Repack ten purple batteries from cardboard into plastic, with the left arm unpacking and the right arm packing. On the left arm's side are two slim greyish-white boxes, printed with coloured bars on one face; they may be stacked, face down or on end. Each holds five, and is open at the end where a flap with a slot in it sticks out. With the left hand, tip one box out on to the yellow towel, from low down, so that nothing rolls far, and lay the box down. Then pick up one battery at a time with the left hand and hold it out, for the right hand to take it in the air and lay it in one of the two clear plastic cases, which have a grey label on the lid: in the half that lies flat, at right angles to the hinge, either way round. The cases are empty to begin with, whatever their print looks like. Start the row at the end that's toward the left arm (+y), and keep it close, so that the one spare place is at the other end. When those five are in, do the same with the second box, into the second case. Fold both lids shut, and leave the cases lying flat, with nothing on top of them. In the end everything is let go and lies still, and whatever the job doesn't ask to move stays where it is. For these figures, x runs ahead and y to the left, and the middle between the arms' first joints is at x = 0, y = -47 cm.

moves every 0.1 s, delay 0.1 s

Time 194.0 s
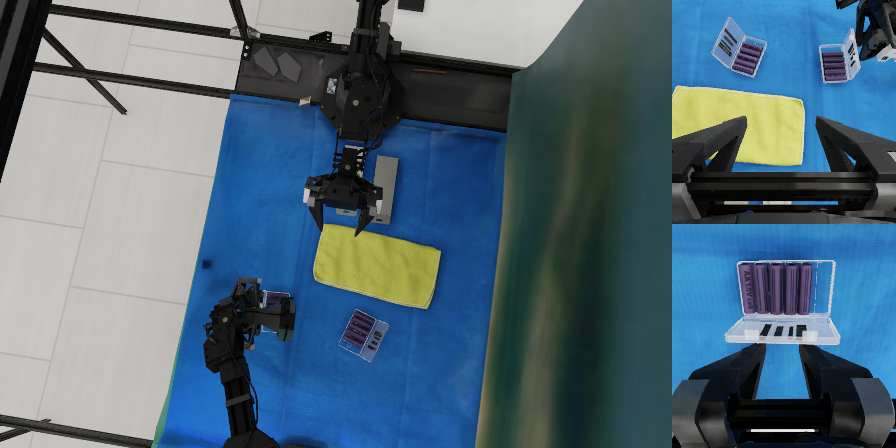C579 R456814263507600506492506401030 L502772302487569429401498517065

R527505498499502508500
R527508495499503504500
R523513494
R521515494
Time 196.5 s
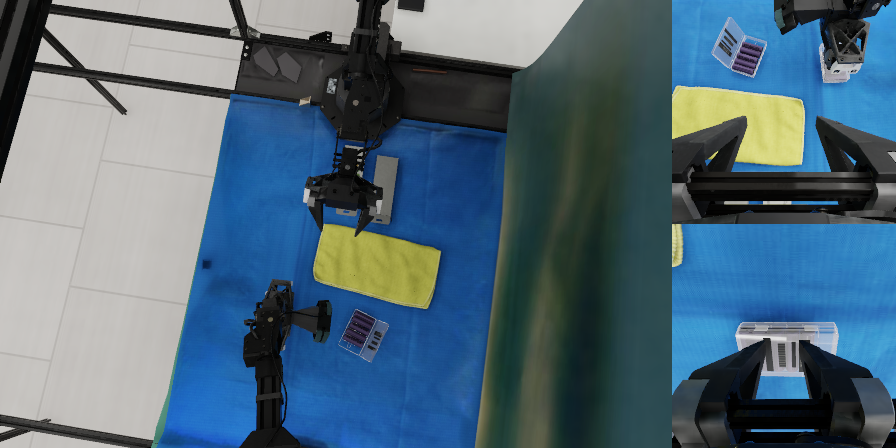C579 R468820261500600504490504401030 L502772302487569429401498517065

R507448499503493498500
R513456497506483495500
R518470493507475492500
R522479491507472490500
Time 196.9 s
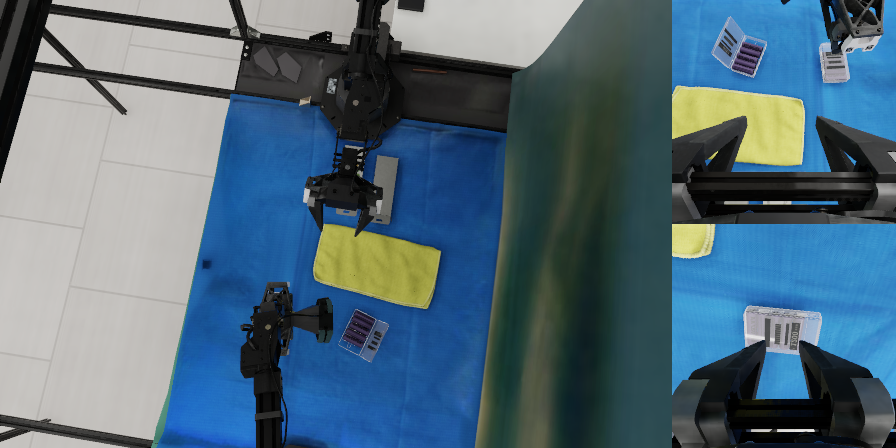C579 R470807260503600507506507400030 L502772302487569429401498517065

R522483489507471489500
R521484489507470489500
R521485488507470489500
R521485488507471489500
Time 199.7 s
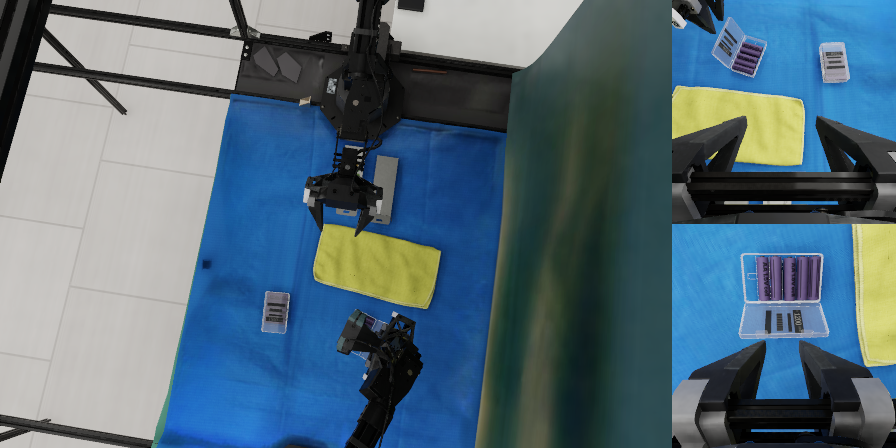C579 R525806242485598514544494590030 L502772302487569429401498517065

R504501501502502504500
R500499504
R500499503
R500498502
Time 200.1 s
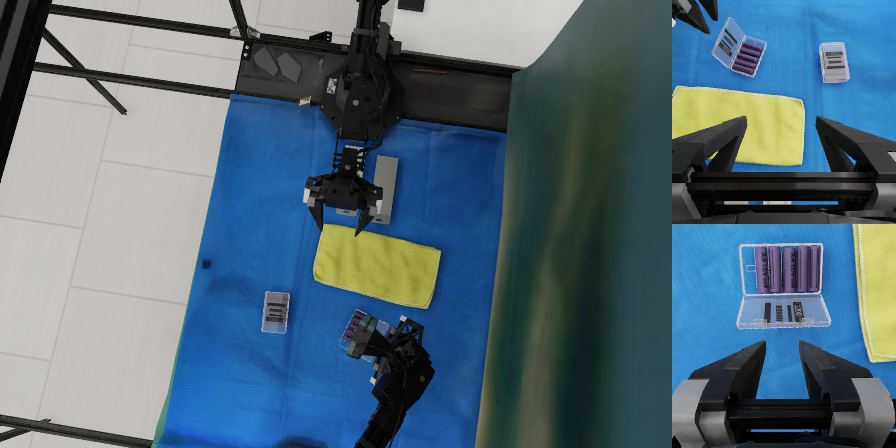C579 R527807241481597516545494589030 L502772302487569429401498517065

R500498503
R501498502
hold
hold
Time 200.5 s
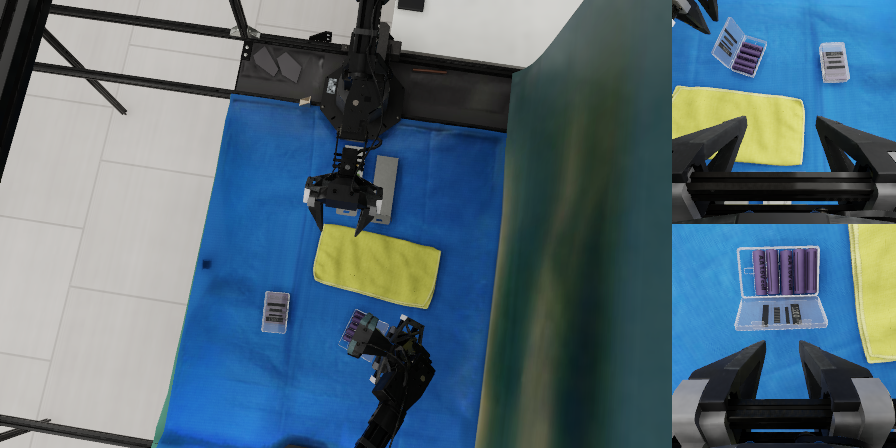C579 R527807242481597517546494589030 L502772302487569429401498517065

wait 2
R502508500
R503517498499500498500
R502523498
R500526496498500498500
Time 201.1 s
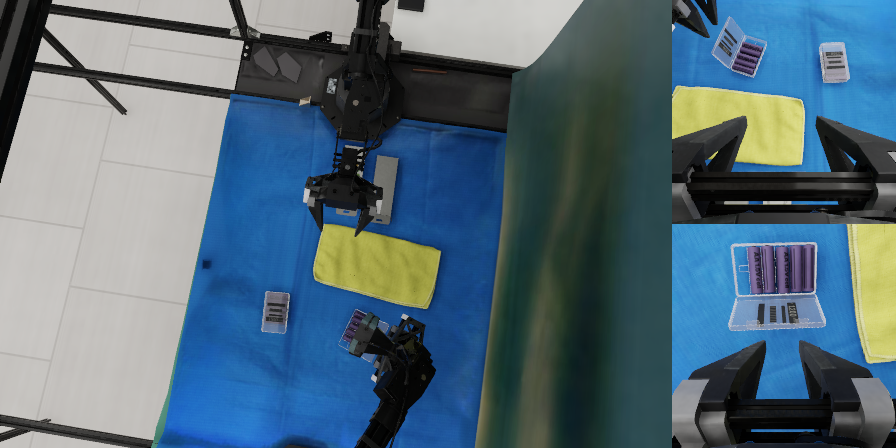C579 R528810243482597517546493589030 L502772302487569429401498517065

R496522497
R494519497
R490510499
R486503502
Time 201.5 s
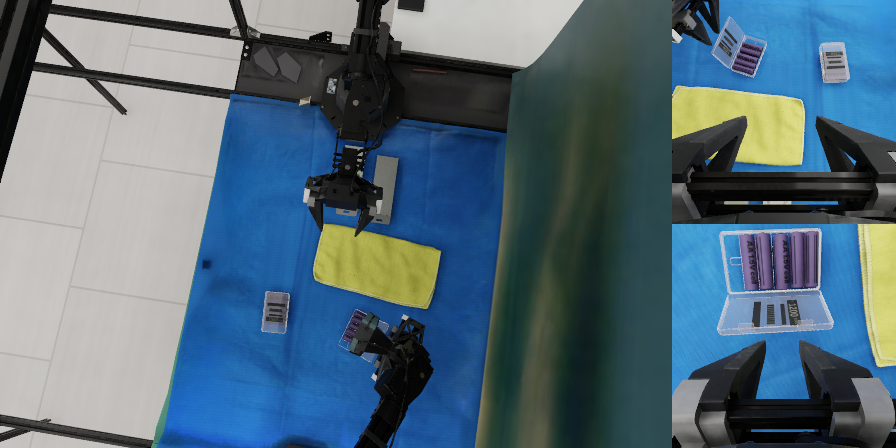C579 R529815242484597517547493588030 L502772302487569429401498517065

R480497504497498496500
R478493506495499492500
R474491509494498489500
R474493509494498489500
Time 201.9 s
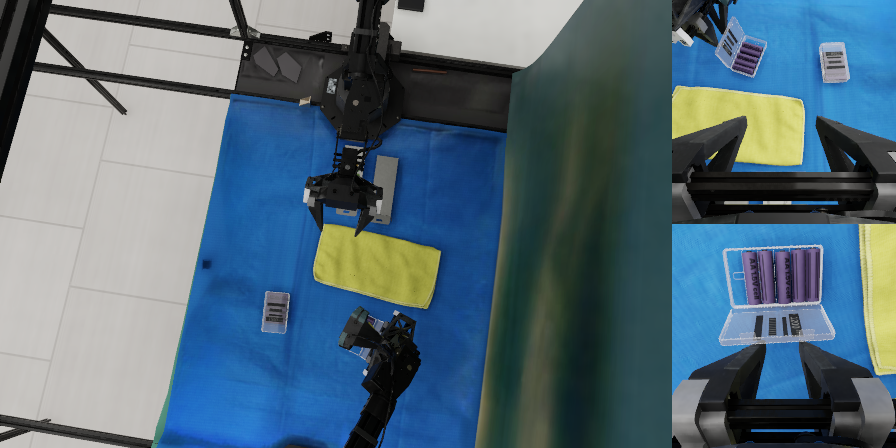C579 R524814245489599513547494588030 L502772302487569429401498517065

R475498509494497489500
R476502507494498489500
R477506508497498493500
R477509508499498496500
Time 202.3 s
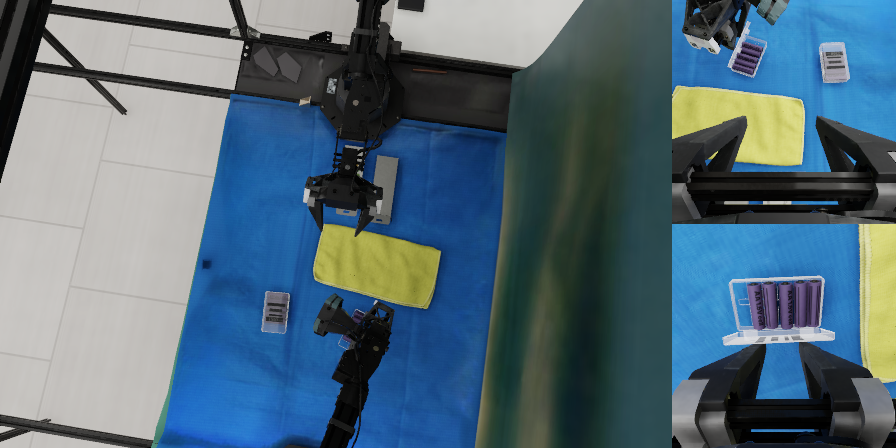C579 R517813248502600506545494589030 L502772302487569429401498517065

R480515506
R480520505
R484520503
R487519501
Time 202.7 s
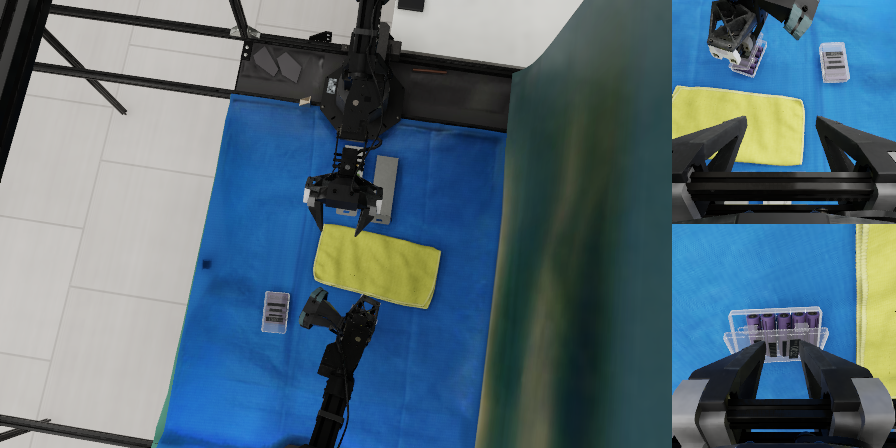C579 R510818252504600506545493589030 L502772302487569429401498517065

R491515498
R494512496
R496508496
R496506496
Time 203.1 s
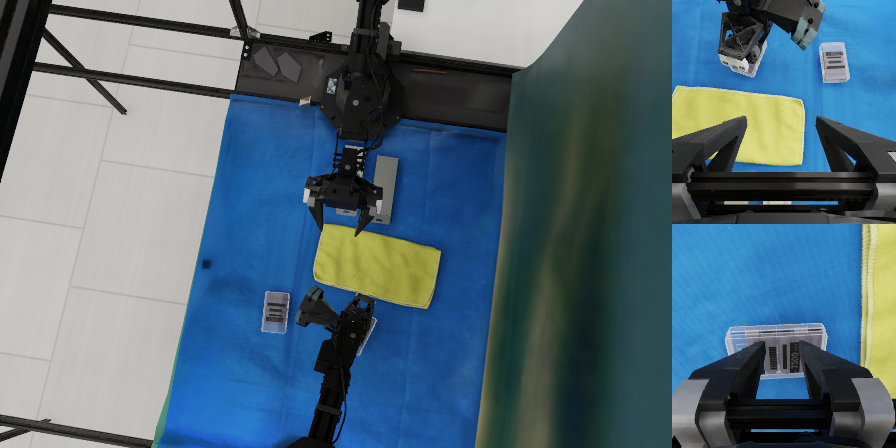C579 R509821253504600506545493589030 L502772302487569429401498517065

R496505496
R496504496
R496504496
R495505495
R496504496
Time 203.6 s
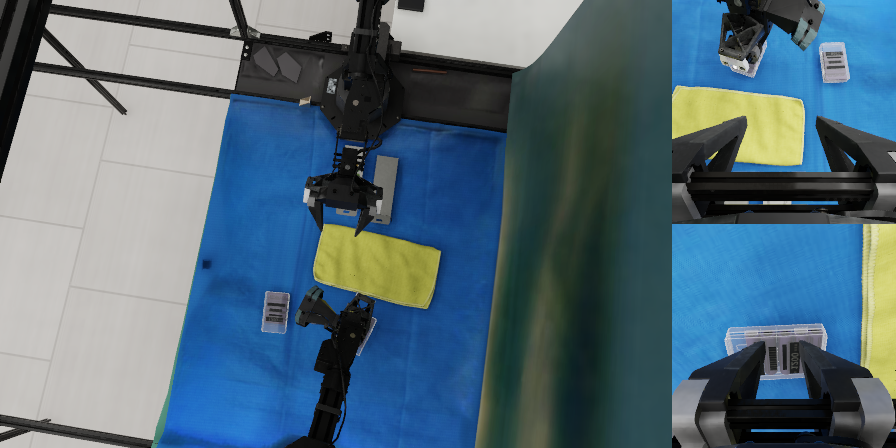C579 R509821253504600506545493589030 L502772302487569429401498517065

R496504496
R496504496
R496504496
R496491495498499500537
R496477496499499500537
R495457489499499500524
R495441484501499500505
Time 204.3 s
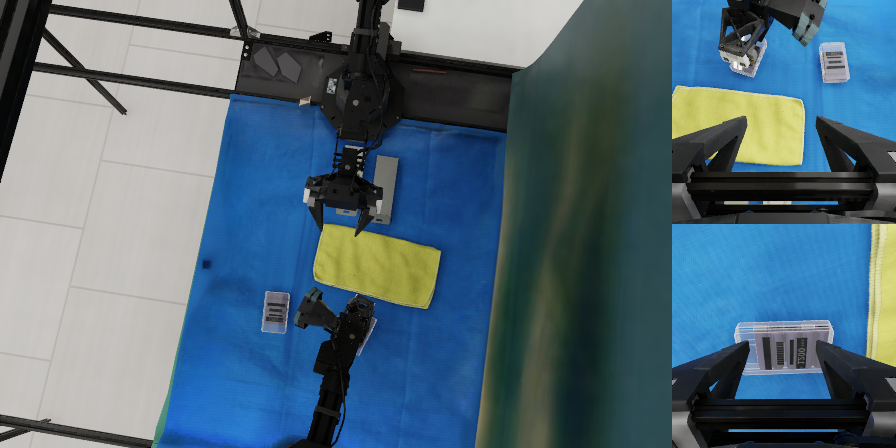C579 R508818250504600503544496589064 L502772302487569429401498517065

R495442478
R496449474
R497464476
R498476479
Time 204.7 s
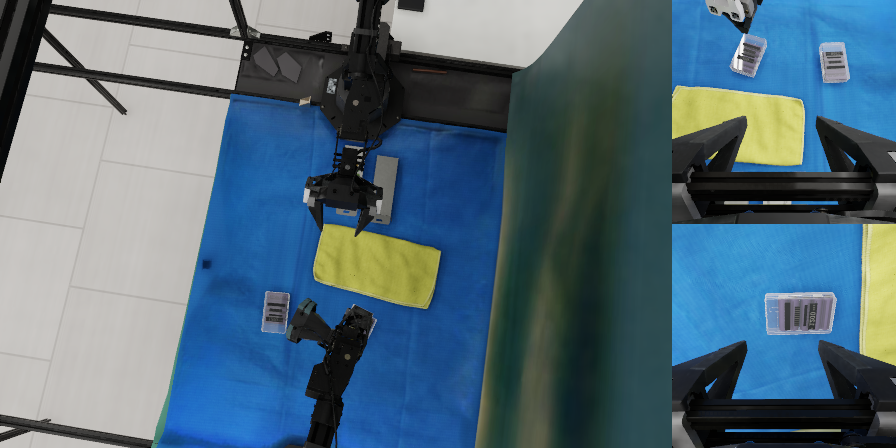C579 R506799244504600505544494590066 L502772302487569429401498517065

R499488487
R500496493
R501499496
R501500496
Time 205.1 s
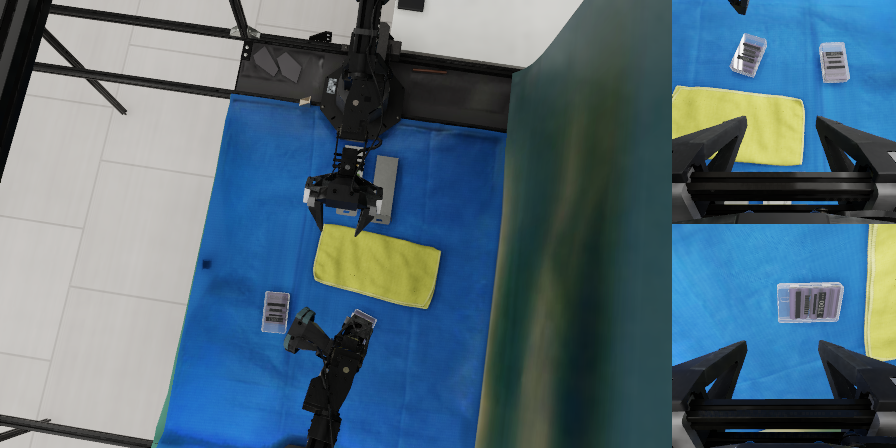C579 R506795240504600505544494590066 L502772302487569429401498517065

R500500497
R501500497
R501500498
hold
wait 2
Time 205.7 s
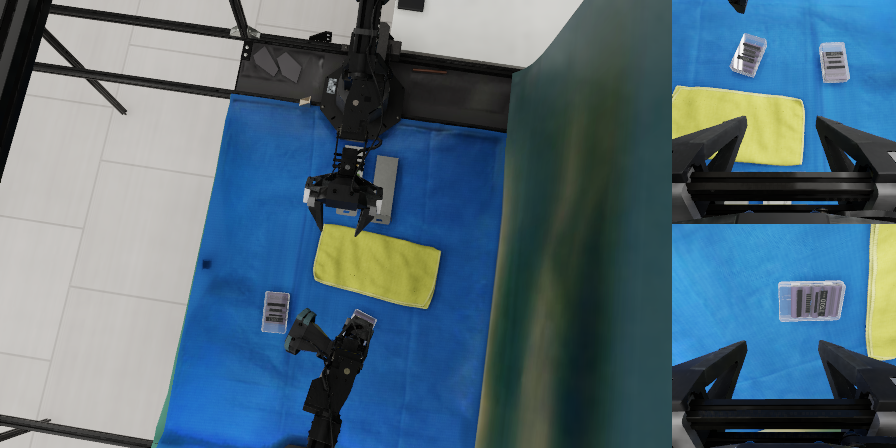C579 R506795240504600505544494590066 L502772302487569429401498517065

hold
hold
hold
hold
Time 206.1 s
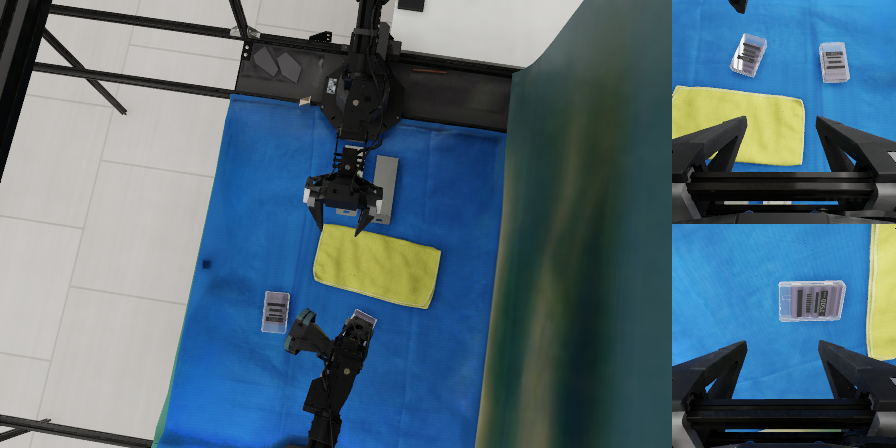C579 R506795240504600505544494590066 L502772302487569429401498517065

hold
hold
hold
hold
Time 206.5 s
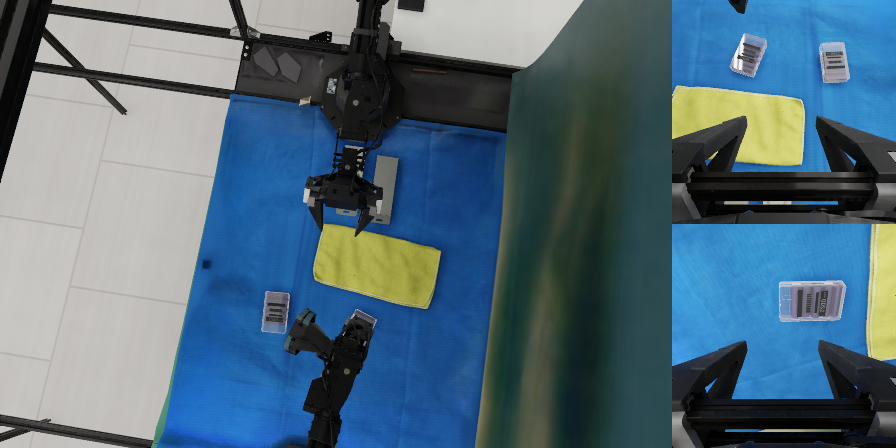C579 R506795240504600505544494590066 L502772302487569429401498517065

hold
hold
hold
hold
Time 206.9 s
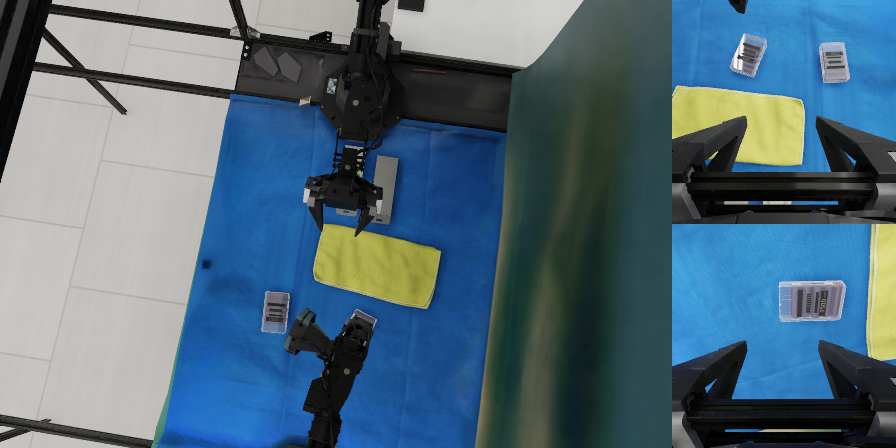C579 R506795240504600505544494590066 L502772302487569429401498517065

done
